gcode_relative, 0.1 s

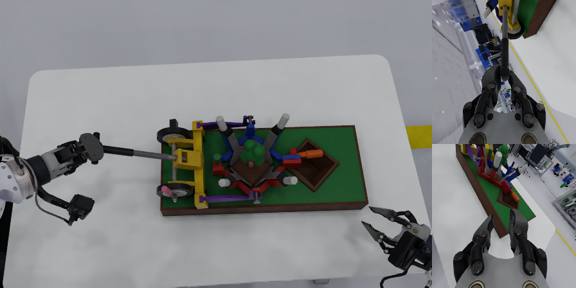R 335 -266 125, 66 73 -19, 72 -53 46, 29. L 497 296 202, 51 -77 -38, -1 44 -90, 15. Camera 139 72 1019, 39 -2 -92, -6 -100 0

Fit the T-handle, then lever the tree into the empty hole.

T1 G91 G1 X0.0 Y0.0 Z0.0 A0.0 B0.0 C0.0 S30.2
T2 G91 G1 X0.0 Y-0.9 Z1.8 A0.5 B0.1 C0.0 S0.0
